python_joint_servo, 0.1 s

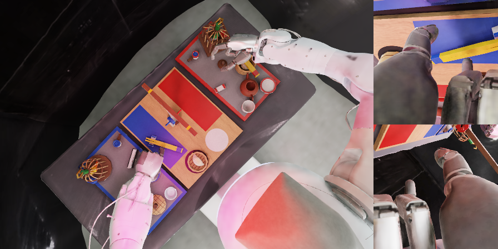R joints 93 -61 -32 72 -52 -5 30, 524 -273 151, 9 76 -64, -99 11 -1, 48, tips -52 -66 200, -49 -124 201, -25 -78 96, -5 -80 91, 13 -87 81. L joints 120 -34 -74 98 -96 -31 6, 416 176 77, 8 -3 -100, 68 -73 8, 55, tips -52 63 198, -52 128 199, -27 76 99, -5 79 94, 13 84 84. Camera 381 40 1010, 6 -6 -100, -69 -73 0
right.servo_j([1.618, -1.070, -0.551, 1.261, -0.903, -0.094, 0.516])
right.gripper.move(0.048)
right.move_thumb(-0.052, -0.066, 0.200)
right.move_index(-0.049, -0.124, 0.201)
right.move_middle(-0.025, -0.078, 0.096)
right.move_ring(-0.005, -0.080, 0.091)
right.move_little(0.013, -0.087, 0.081)
left.servo_j([2.096, -0.589, -1.299, 1.711, -1.673, -0.539, 0.106])
left.gripper.move(0.055)
left.move_thumb(-0.052, 0.063, 0.198)
left.move_index(-0.052, 0.128, 0.199)
left.move_middle(-0.027, 0.076, 0.099)
left.move_ring(-0.005, 0.079, 0.094)
left.move_little(0.013, 0.084, 0.084)

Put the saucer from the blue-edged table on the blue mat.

right.gripper.move(0.050)
right.move_index(-0.049, -0.123, 0.201)
left.servo_j([2.174, -0.676, -1.371, 1.777, -1.630, -0.490, 0.084])
left.gripper.move(0.089)
left.move_thumb(-0.057, 0.053, 0.198)
left.move_index(-0.057, 0.142, 0.199)
